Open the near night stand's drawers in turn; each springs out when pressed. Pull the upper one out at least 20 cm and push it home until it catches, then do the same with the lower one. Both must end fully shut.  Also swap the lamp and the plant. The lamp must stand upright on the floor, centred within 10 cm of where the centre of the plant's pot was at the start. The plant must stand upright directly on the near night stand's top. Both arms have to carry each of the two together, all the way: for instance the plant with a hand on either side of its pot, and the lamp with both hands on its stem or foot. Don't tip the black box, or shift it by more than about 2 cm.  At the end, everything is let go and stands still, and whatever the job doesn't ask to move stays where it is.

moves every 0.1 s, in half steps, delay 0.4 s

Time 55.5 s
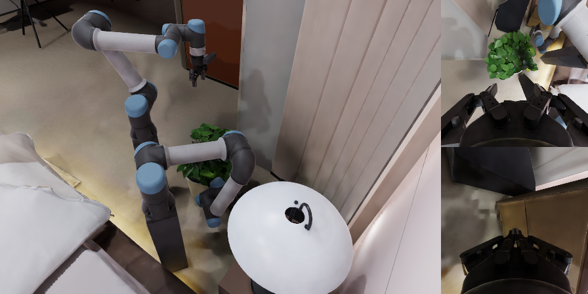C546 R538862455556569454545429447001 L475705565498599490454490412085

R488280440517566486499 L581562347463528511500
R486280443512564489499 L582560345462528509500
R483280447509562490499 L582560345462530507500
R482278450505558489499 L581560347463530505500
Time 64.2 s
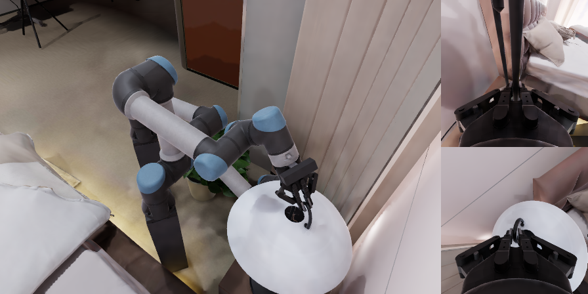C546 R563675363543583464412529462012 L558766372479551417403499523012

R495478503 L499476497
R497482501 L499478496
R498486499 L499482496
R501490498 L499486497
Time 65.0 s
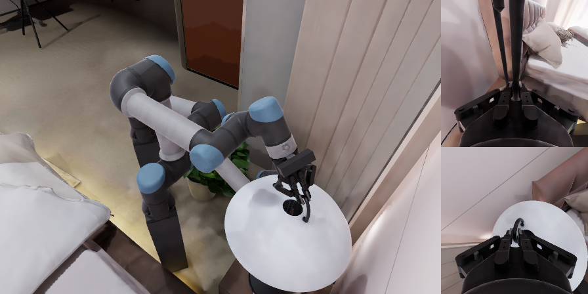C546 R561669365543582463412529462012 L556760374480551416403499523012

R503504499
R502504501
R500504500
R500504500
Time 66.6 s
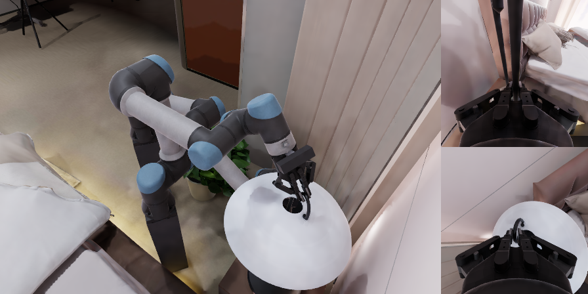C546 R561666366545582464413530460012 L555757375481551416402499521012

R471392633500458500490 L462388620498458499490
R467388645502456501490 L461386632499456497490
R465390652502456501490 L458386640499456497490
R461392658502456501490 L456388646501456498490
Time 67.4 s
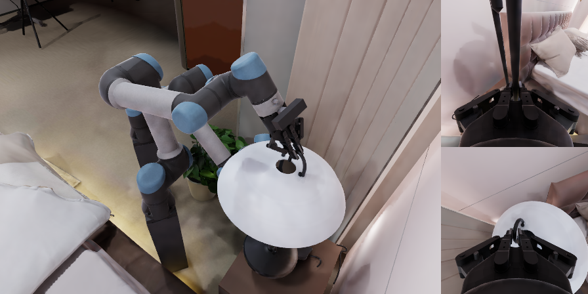C546 R556645390553582478428529437012 L547736397506551414400500493012

R450418673502468501490 L451414663499468497490
R447424674502472501490 L450420665499470497490
R445432676502476501490 L449426669499474497490
R443438675502478501490 L447432670499478497490
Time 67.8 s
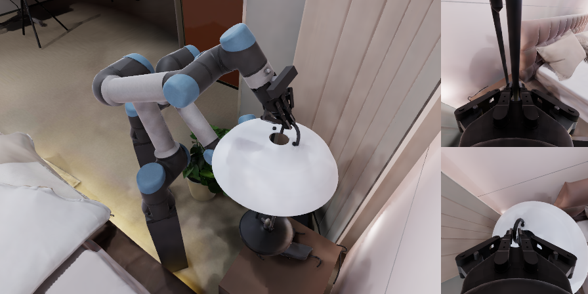C546 R551633409556582487440529426012 L542725414520552417403499477012

R441446676502482501490 L446440672499482497490
R439452676500484500490 L444446673498484499490
R436460677500486500490 L443452675498486499490
R434464678500488500490 L441458676498488499490
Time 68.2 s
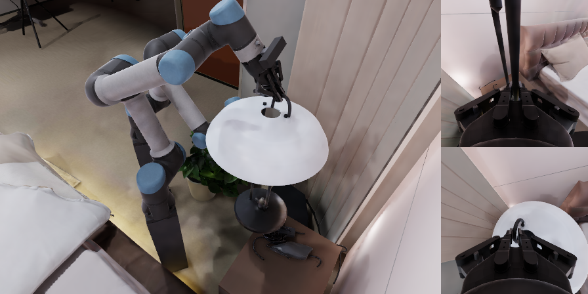C546 R546624429557582494449530419012 L536715433530552420406500465012

R434472676501492503490 L440464678499490497490
R434478676501494503490 L438470678499492497490
R434484676501494503490 L438476678501494498490
R434488676 L438480678
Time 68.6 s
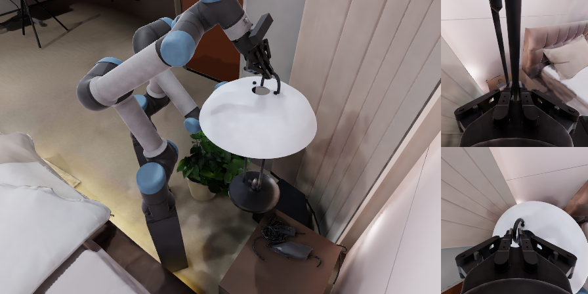C546 R540617450558581498455530416012 L529709454535551422409499459012

R434494678 L436486679
R434498678499496502490 L436490679499496497490
R432502678 L434494678
R432506678499494502490 L434496678499494497490
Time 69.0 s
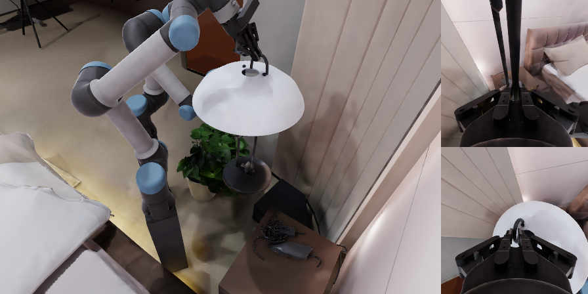C546 R532614471558581500458530415012 L522706474538551423410499456012

R432510678499494502490 L432500676499494497490
R432514678499492502490 L432502676500492500490
R432516678499492502490 L431506673500492500490
R430520677499490502490 L431510673500490500490
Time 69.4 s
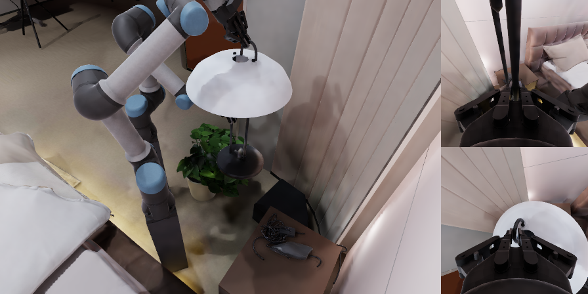C546 R525612492558581501459530414012 L515705496539551423411500454012

R430524677497490503490 L431512673499488497490
R430526677497488503490 L429516673499488497490
R430530677497484503490 L430518671499484497490
R432532676497482501490 L430520669499482497490
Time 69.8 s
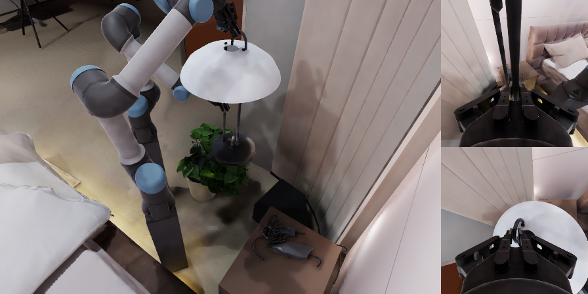C546 R517613514558581503461531413012 L507705517541551425412499452012

R433534674497478501490 L432522665499478497490
R434536670497476501490 L433524661499476497490
R438536657497474501490 L437524646501476498490
R444536644497474501490 L444522633501474498490
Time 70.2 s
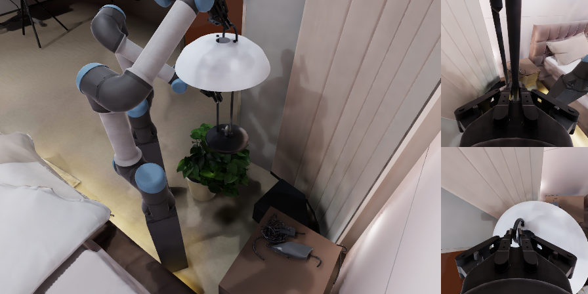C546 R509615535558581506466531411012 L499707537545551427415500447012

R454532622497476501490 L450520612500476500490
R461530605497478501490 L458516594498478499490
R469526578497482501490 L468512570498484499490
R477522560497486501490 L476508551499488497490
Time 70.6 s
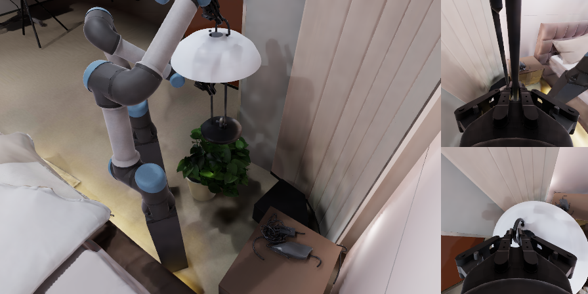C546 R502618555557581511474531408012 L492711557552551431420500440012

R484518539497492501490 L484504533499492497490
R490516524497494503490 L490502518
R493514515 L495500509
R495514509 L497500503
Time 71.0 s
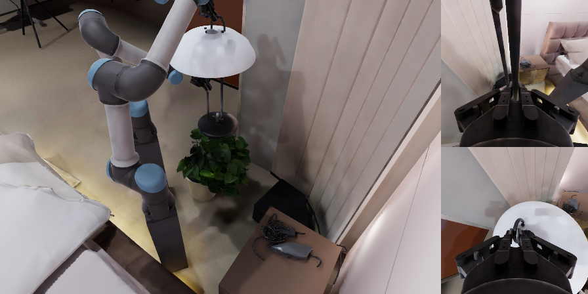C546 R497620568556581516483531406012 L487713569558551436426499433012

R496512507
R496512505
R497512503
R497510503
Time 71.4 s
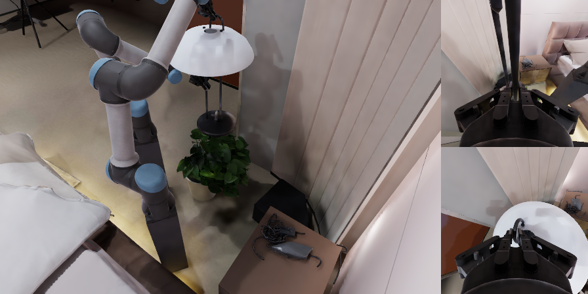C546 R496621571556581518485531406012 L485714572559551438428500431012

R497510501 L500496500
R497508501 L500494500
R497508501 L500494500
R497508501 L502494501
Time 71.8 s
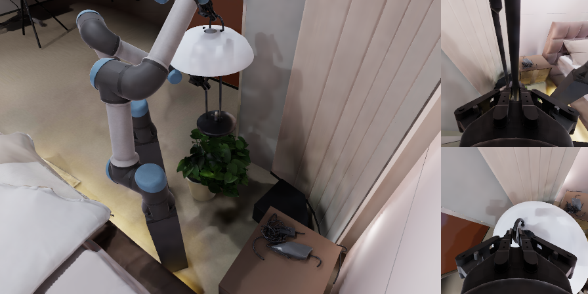C546 R496621571555581518486530406012 L485714572560551438428499430012

R497508501 L502494501
R497508501 L502494501
R497508501 L500494500
R497508501 L500494500
R498508499 L500494500
R498508499 L500494500
R498508499 L500494500
R496508507 L498496506
R494510513500498500490 L496496511501498498490
R489514530498492499490 L492500527501492498490
R484516543500488500490 L486504539501488498490
R477524568498480499490 L477510560501480498490
R471528587497474501490 L472516577501474498490
R460538613497464501490 L463524597501464498490
R454544632497454501490 L458530615501454498490
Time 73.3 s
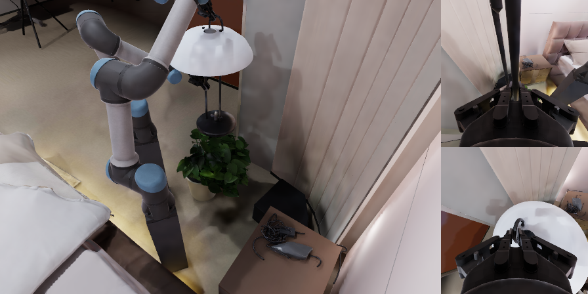C546 R495622573555582519487530406012 L484714573560551439429499430012

R450552648497446501490 L452538627501446498490
R445558657500438500490 L449544635501440498490
R445560655500436500490 L452548634501436498490
R446562651500436500490 L455548630501436498490
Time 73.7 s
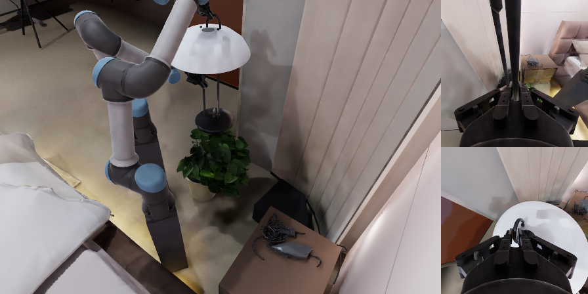C546 R492624583553581524496530405012 L481717582566551445437499423012

R449564641498436499490 L460550622501436498490
R453566636498438499490 L462550614501438496490
R456568629498438499490 L466554609501438496490
R457570623497438501490 L470556604501438496490
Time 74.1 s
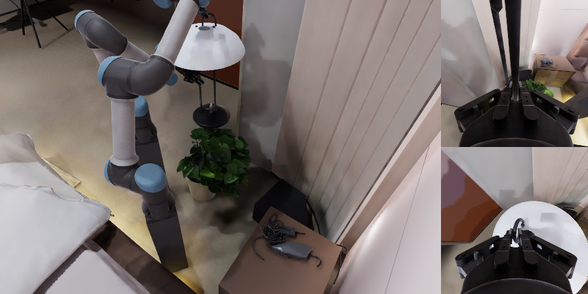C546 R486630601545581536519530407012 L475723597577552463457499410012

R459572617497438501490 L473558600503438499490
R463576612497440501490 L474560597503440499490
R463580610498440499490 L476564595503438499490
R464584608500440500490 L478570596503438499490
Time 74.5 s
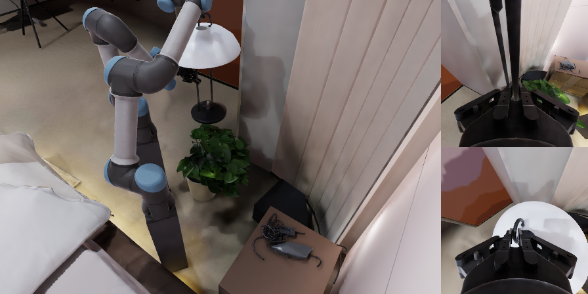C546 R480637617535581546543530415012 L471729611584551484482499402012

R467594607500438500490 L480578597503438499490
R469600606500438500490 L483584595501438496490
R471614606498436499490 L486598598501436496490
R472626609498436499490 L488610599503434497490
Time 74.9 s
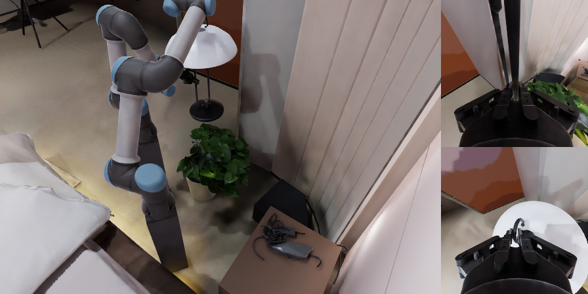C546 R475645631522582553563530429012 L468737623585552506507499400012

R477640606498438499490 L490624598503436497490
R480650603498440499490 L493634596503438499490
R485660594498446499490 L497642591503444497490
R490666587497452501490 L498650587503450497490
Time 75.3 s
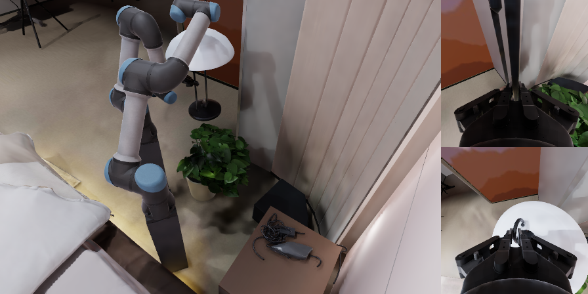C546 R471656644507581558580530448012 L466749635581552528533499405012

R493672577497460501490 L500656580503458497490
R496678572497466501490 L502662574503464497490
R501682563500472500490 L504666566503470499490
R505684558500478500490 L504668560503476499490
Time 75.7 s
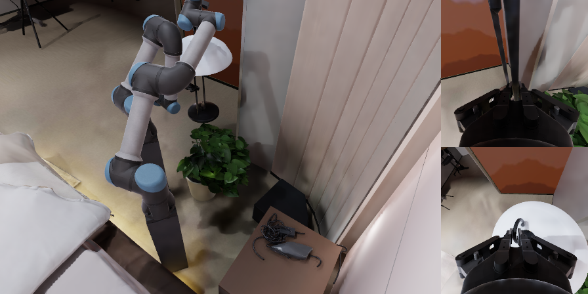C546 R467672657493582557591529469012 L465765646571552547555500417012

R509686551500482500490 L506670554503480499490
R511690545498486499490 L507672550503484499490
R513692540498490499490 L507676544503488499490
R514694536497494501490 L508676542503492499490
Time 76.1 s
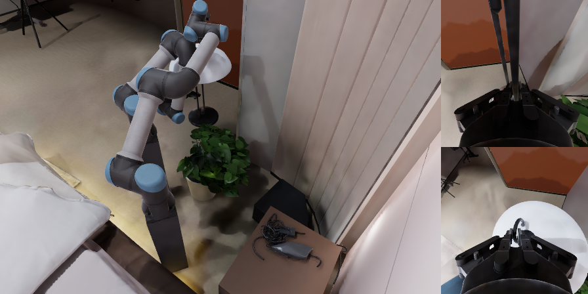C546 R466692666484582555594530484012 L466785655563552558568500426012

R515694532 L507678538
R516694528497500501490 L506678535
R518694524497504501490 L507678532503500499490
R519696521498506499490 L506678529503504499490
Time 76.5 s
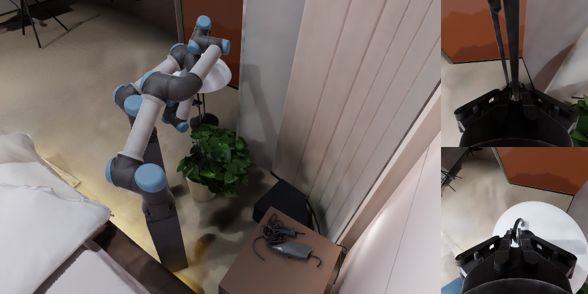C546 R467714672480581554595529490012 L467806661559552561572500431013

R520690517498508499490 L507674525503506499490
R519684512498510499490 L506668521503508499490
R518666508498510499490 L505650518503506499490
R515650505498510499490 L504634514503506499490
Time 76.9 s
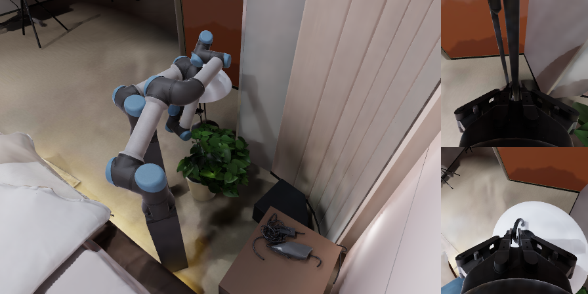C546 R468736676480581554595530491012 L469828665559552562573500431013

R514624502498508499490 L501610511
R510604501498506499490 L499590510502504501490
R509580499 L498564508
R505562497 L498546508
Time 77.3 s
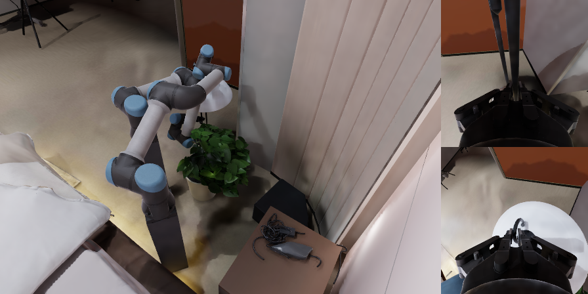C546 R470756678481581555595530488012 L470849667561552560570499429012

R503542497 L496528505
R503530497 L496514505
R504522495 L496506505
R504516495 L496500505
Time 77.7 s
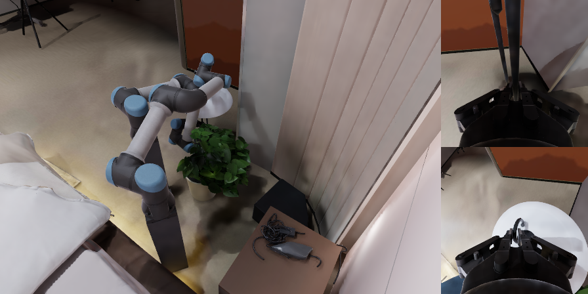C546 R471768679483581555594530486012 L471861667562552559569500427012

R504514495 L496498505
R504512495 L498496506
R503512497 L498496506
R503510497 L498496506
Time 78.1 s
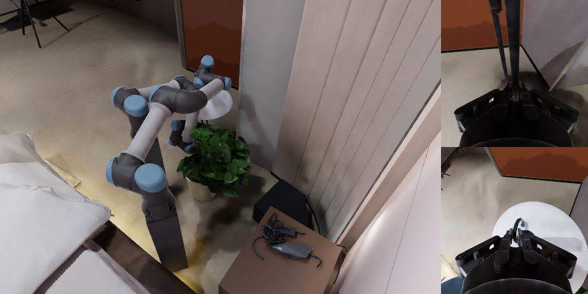C546 R471771679483581556594529486012 L471864667563552558568500427012

R501510496 L498494506
R501508496 L498494506
R501508496 L498494506
R501508496 L498492506
R501508496 L498492506
R501508496 L498492508
R501508496 L498492508
R501506496 L498492508
R501506496 L500492506
R501506496 L500492506
R501506496 L500492506
R501510496 L500496506
R501514496 L500500506
R501516496 L500502506
R501518496 L500502506
R501516496497502501531 L498500506503498499532
R501514496497502501531 L498498506503498499532
R501512496497502501531 L498496506503498499532
R501510498497500501531 L500494506503498499532
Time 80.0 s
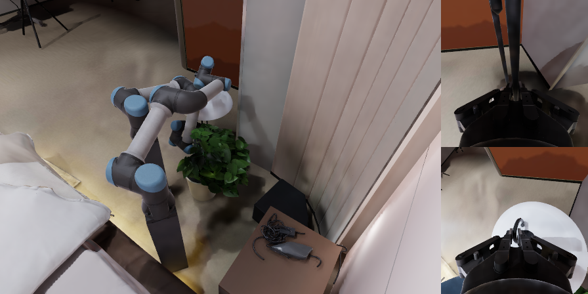C546 R471773679483582555594529485012 L470865667562552558568500427012

R501508498499500502526 L498496506503498499526
R502502501500500500511 L496498505502498501511
R502496501 L497500503
R504494501 L497502501
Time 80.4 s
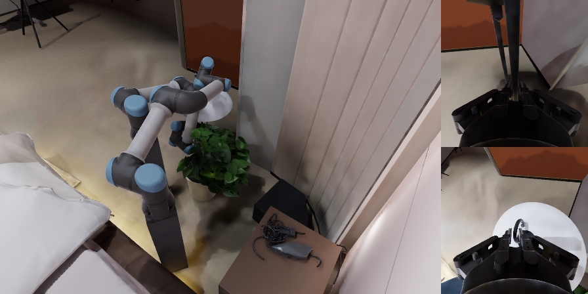C546 R471774679483582555594530485025 L470866667563552558568500427026

R504494501 L497504501
R504494501
R502494501
R502494501
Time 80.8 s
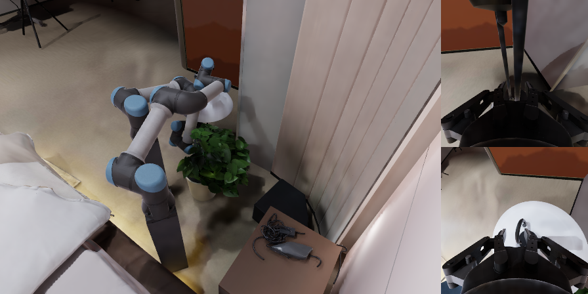C546 R471775679483582554594530484043 L470865668563551559569500427044

R502494501
R504486495 L492500491
R505478489 L486496485
R510460476 L471492472
R511444466 L458488460
R514430456 L448484450
R515422452 L442484444
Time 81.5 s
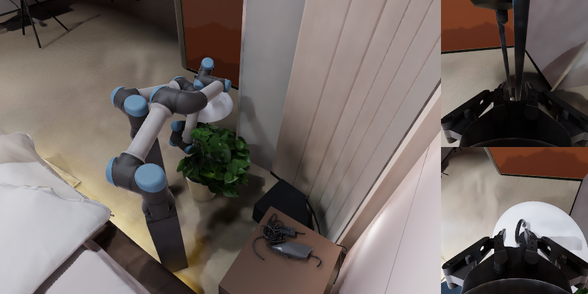C546 R471775678483582555594530484044 L470865668562551560569501428044

R511428438501494498500 L440496437492502493500
R508438427500488494500 L439510433483504486500
R496472406502474488500 L446544431465508472500
R484504390502462482500 L453576431449512461500
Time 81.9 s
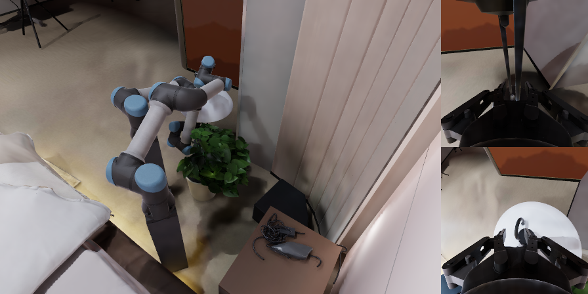C546 R473770675483582555594529484044 L466863665562551560569501428044

R468540375503450476500 L459594431436512451500
R457564363505444472500 L461604431425512445500
R445582353506438468500 L461598431419510443500
R440592345508436467500 L459588429415508444500
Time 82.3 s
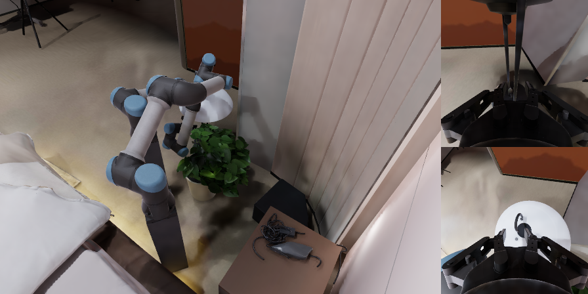C546 R474763667483583554596527489044 L460864658566551555567492427044

R432598334511434466500 L459568429411504449500
R428600329513432464500 L459552429407500454500
R424600321516432461500 L468532429406490466500
R421598316517434459500 L473518431405484476500
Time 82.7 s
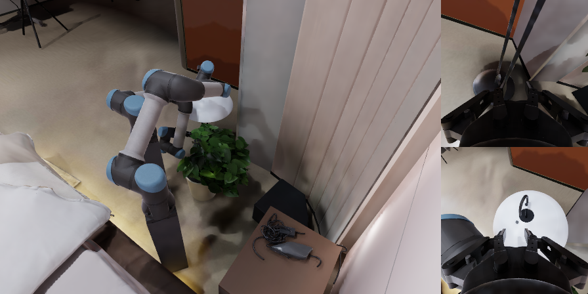C546 R469770651480584551598516511044 L456876650579548537558458430044

R424596315521436458500 L485502433406474493500
R426596313524440457500 L494490433406468506500
R432598317526444456505 L498476434410460520505
R437598321526446456505 L501466435413456531505
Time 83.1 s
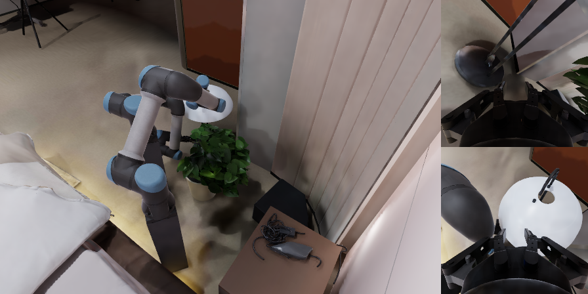C546 R461783631479584549592500538044 L452883642588542520546425453044

R442604325529450455507 L499458435415452538507
R448612326528452456507 L496454432418450541507
R452620326528456456506 L494456431418450541505
R454626324526458458500 L493458429418448541500
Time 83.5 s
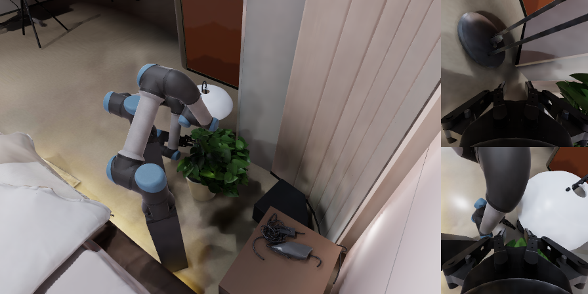C546 R452795609481583552578480559044 L451882634586549512550414491044

R456628327523460459500 L493464429417448537500
R460628328520462462500 L495470429415446536500
R462630333515464465500 L495474429416444534500
R467630339510464468500 L497476430416444534500
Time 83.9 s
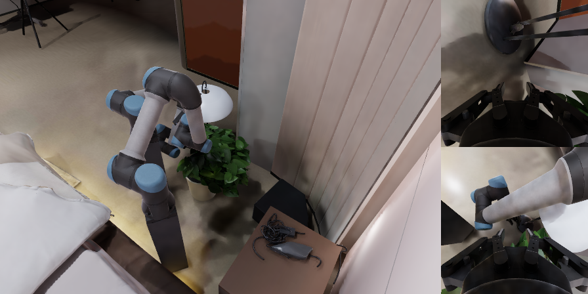C546 R446809588485579559559459570050 L451877626575566508561427531051

R474638349505466472500 L497474430418442535500
R480644357497466476500 L497472430420442536500
R491650367491468481500 L497470430423442539500
R502654375488470486500 L497466430424440541500
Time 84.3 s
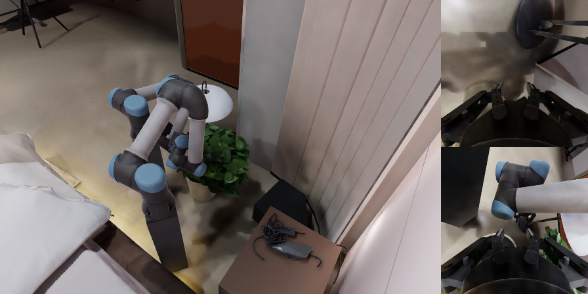C546 R441824568488576564539444573053 L451874618563578498560454565053

R519646385486472491500 L497464430426440544500
R536636392485476495500 L499464430427438546500
R554614400487480500500 L501464431428438549500
R568594404491484503500 L503464432430438549500
